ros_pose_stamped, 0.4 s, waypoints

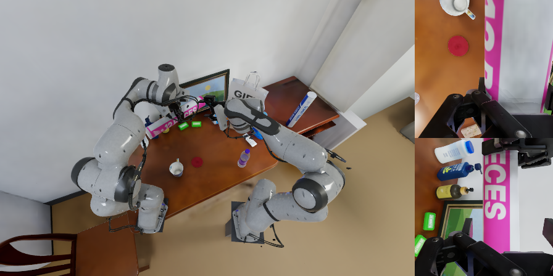R 471 28 472, 28 85 -45, 35 34 87, 89. L 433 174 420, 0 0 -100, 71 70 0, 67. Camera -197 -36 1244, 52 2 -85, 7 -100 2
right_pose: {position: {x: 0.4707, y: 0.0281, z: 0.4724}, orientation: {x: 0.232, y: 0.819, z: 0.524, w: 0.025}}
right_gripper: {position: 0.0885}
left_pose: {position: {x: 0.4331, y: 0.1737, z: 0.4203}, orientation: {x: -0.386, y: -0.923, z: -0.001, w: 0.001}}
left_gripper: {position: 0.0668}

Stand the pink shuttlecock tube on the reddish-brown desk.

right_pose: {position: {x: 0.5000, y: 0.1117, z: 0.4266}, orientation: {x: 0.231, y: 0.822, z: 0.520, w: 0.025}}
right_gripper: {position: 0.0884}
left_pose: {position: {x: 0.4331, y: 0.1740, z: 0.4203}, orientation: {x: -0.385, y: -0.923, z: -0.001, w: 0.001}}
left_gripper: {position: 0.0549}
